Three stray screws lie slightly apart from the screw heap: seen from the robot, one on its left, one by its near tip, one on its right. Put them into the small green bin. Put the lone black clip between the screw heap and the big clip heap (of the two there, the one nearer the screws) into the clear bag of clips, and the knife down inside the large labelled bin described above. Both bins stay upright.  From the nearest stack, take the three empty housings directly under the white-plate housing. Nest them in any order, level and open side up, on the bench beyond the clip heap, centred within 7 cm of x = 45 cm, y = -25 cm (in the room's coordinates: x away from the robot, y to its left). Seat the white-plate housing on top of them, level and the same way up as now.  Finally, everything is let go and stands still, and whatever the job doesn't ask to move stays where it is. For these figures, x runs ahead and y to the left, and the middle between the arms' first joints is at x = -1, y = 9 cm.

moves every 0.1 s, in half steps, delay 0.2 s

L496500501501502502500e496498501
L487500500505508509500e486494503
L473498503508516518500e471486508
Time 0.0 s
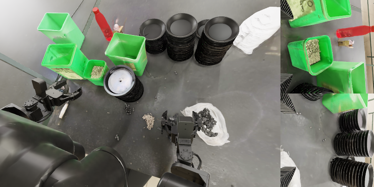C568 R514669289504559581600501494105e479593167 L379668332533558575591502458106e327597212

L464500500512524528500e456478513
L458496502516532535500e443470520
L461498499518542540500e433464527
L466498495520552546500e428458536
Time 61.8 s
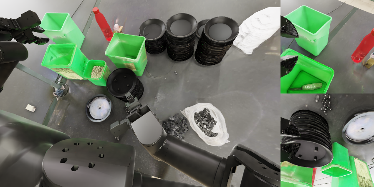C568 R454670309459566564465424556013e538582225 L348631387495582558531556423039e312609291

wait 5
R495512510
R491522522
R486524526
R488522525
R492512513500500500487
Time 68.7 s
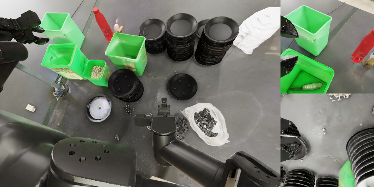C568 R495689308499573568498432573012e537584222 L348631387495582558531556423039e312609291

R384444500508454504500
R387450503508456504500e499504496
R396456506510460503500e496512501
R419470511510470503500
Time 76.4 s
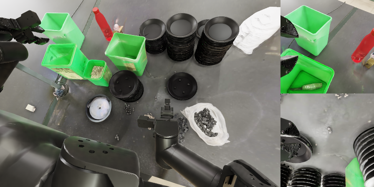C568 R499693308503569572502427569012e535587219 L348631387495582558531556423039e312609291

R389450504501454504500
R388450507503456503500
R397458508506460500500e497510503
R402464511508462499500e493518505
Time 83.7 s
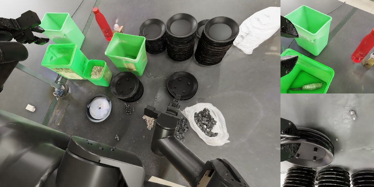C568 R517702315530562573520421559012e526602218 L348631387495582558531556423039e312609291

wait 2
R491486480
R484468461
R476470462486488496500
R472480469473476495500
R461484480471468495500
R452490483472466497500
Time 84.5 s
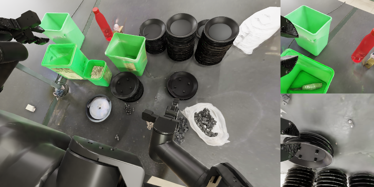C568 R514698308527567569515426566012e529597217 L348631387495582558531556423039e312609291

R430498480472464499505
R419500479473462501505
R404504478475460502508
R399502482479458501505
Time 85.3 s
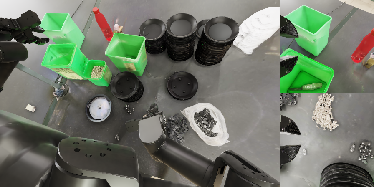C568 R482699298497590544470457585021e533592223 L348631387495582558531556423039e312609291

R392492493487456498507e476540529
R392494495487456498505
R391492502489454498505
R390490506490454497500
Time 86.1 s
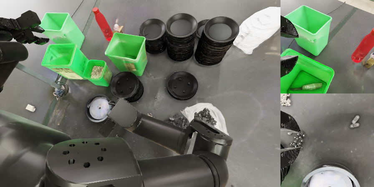C568 R438697294481597515420476555032e522606244 L348631387495582558531556423039e312609291

R417504516496468495500e430530560
R440504517497478497500
R472502512499490498500
R489500506
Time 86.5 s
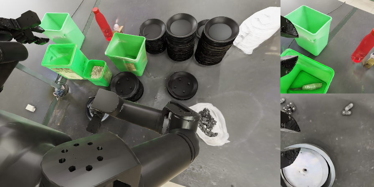C568 R420697296482598506408481533032e509613258 L348631387495582558531556423039e312609291

hold
hold
R498524505
R497548510
R495552504
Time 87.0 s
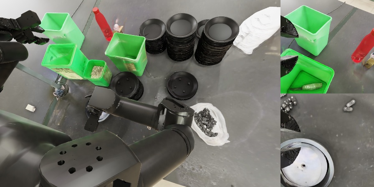C568 R417698297482598506407482531032e505614261 L348631387495582558531556423039e312609291

R494546500
R495524498500498500468
R499508498499498498468
R497500499500500500477
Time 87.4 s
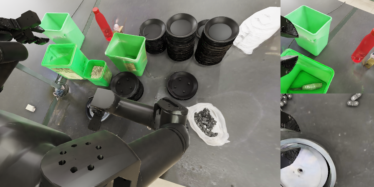C568 R417707298483598506407482531028e502616262 L348631387495582558531556423039e312609291

R496500501500500500489
R496498501501500502489
R496498501501500502489
R498474501
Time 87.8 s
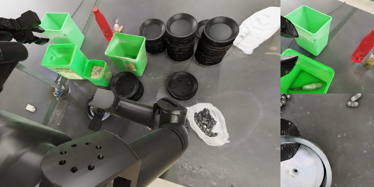C568 R417707298483598506406482530011e502616262 L348631387495582558531556423039e312609291

R498450501
R496440506
R496444506
R498466505
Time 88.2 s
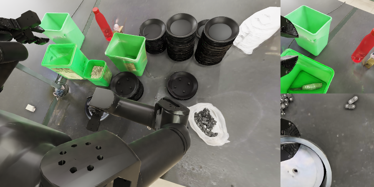C568 R417702297483598505406483530011e503615262 L348631387495582558531556423039e312609291

R498486505
R499496504
R499496503
R499496503
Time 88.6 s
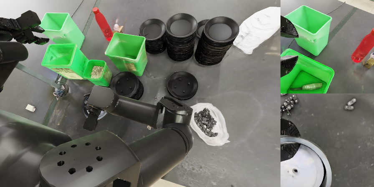C568 R416696298483598505406482530011e505614262 L348631387495582558531556423039e312609291

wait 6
R510496480506502506490
R522490461513506514490
R540488427519508523490
R550484411522512528490
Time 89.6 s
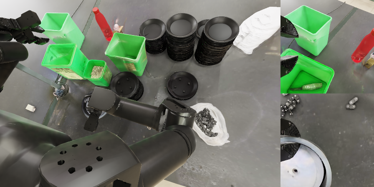C568 R418695297480597511408477531011e509612258 L348631387495582558531556423039e312609291

R561484407520514527490
R563484413517514526490
R573486430514516523490
R578488439511518519490
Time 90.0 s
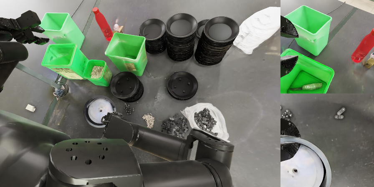C568 R428691284463588530417454532011e526603235 L348631387495582558531556423039e312609291

R587490459508524516490
R593494468504528518490
R599496491499532515490
R603502504494536513490
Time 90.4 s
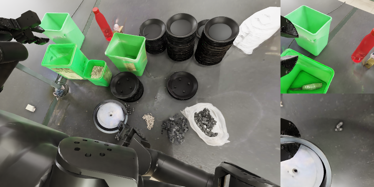C568 R444687276456578545431438539011e535587219 L348631387495582558531556423039e312609291

R606500531491540511490
R610502542489542510490
R604498557487542506490
R599498559485540505490
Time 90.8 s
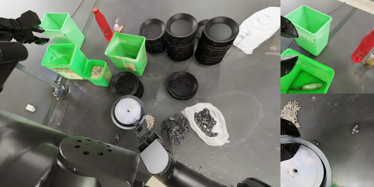C568 R464687279461576552452435559011e538575214 L348631387495582558531556423039e312609291

R589494562480538503490
R590496564477538502490
R583492569477538500490
R582494567476538498490
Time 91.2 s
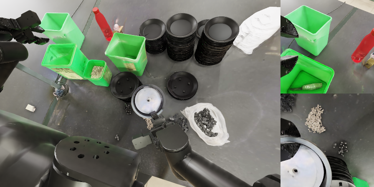C568 R484687289473583549476445580011e540571215 L348631387495582558531556423039e312609291

R575494569477538495490
R574496567477538493490
R568496568477538493490e490552533
R568498568478538493490e486564539
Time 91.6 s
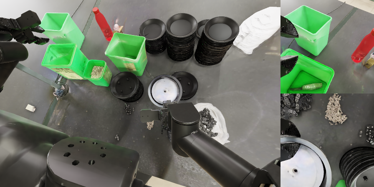C568 R500688300488592537500463593011e540573220 L348631387495582558531556423039e312609291

R556506557480536492490
R551512548480532492490
R533520539489520493490
R522530528496512495490
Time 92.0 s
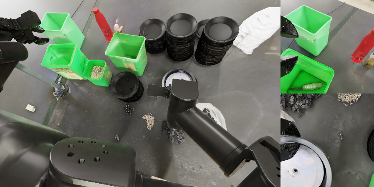C568 R513688310501598521523479595011e538583228 L348631387495582558531556423039e312609291

R506540506496506499490
R502542499
R500526500500500500517
R499512496500500500517
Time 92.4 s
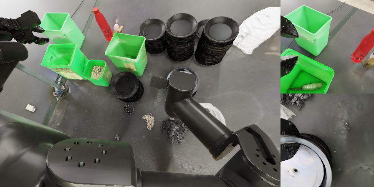C568 R517694315505598517530482594011e535590234 L348631387495582558531556423039e312609291

R499504498500500500514
R499504498498500501506
R499504498
hold
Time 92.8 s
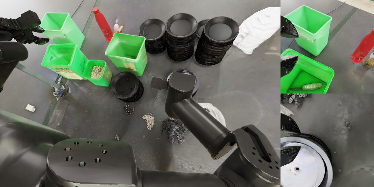C568 R517696315505598517531482593026e534591235 L348631387495582558531556423039e312609291

R497504499
R497504499
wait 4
R499478496
R497456492
R497436486
R496428482
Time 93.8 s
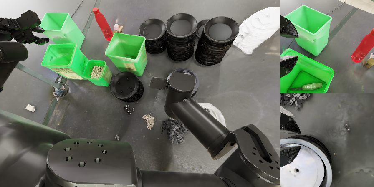C568 R517694314505599516531483594026e535590234 L348631387495582558531556423039e312609291

R489430463502500499515
R485434450502500499515
R478438436500498500526
R477440434500498500519
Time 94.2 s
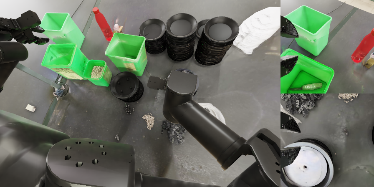C568 R515681308505598517531483593033e538582229 L348631387495582558531556423039e312609291

R484452446500500500519
R488464460501500497511
R495480479501500497507
R497492491
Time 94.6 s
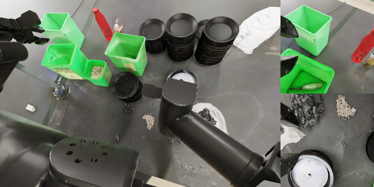C568 R511671296505598517531482594058e541572222 L348631387495582558531556423039e312609291

hold
hold
hold
hold
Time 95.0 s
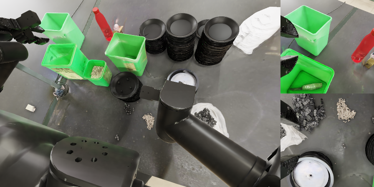C568 R511669295506598517530482594062e541570221 L348631387495582558531556423039e312609291

hold
hold
hold
hold
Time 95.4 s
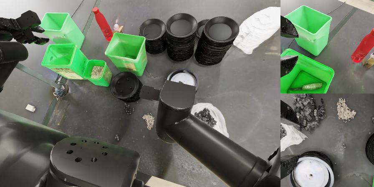C568 R511669295506598517530482594062e541570221 L348631387495582558531556423039e312609291

hold
hold
hold
hold
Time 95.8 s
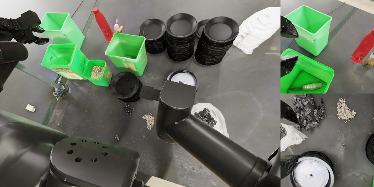C568 R511669295506598517530482594062e541570221 L348631387495582558531556423039e312609291

hold
hold
hold
hold
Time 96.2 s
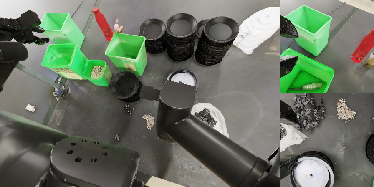C568 R511669295506598517530482594062e541570221 L348631387495582558531556423039e312609291

done
